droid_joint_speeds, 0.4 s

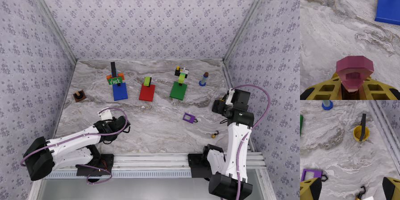R joints -19 48 54 -59 -1 -1, 218 -377 209, 58 -19 -79, -32 -95 0, 71. L joints -55 59 29 -44 -46 -70, 205 236 89, 68 29 -67, 40 -92 1, 16. Camera -169 -1 957, 50 0 -86, 0 -100 -1

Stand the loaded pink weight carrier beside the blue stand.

[0.00, 0.00, 0.00, 0.00, 0.00, 0.00, 0.24, 0.20, 0.46, 0.11, 0.60, 0.11, 0.35, 1.00]
